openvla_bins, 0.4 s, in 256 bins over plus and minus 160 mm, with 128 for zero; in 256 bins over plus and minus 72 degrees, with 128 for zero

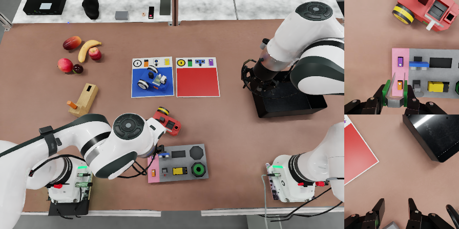R 323 -110 723, 2 35 94, 84 50 -20, 42. L -97 165 736, 1 39 92, 100 -8 2, 37. Camera 936, -2 -36 -93

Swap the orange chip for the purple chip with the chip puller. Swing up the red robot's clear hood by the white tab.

128 128 128 128 128 128 118 128 136 155 128 128 128 104
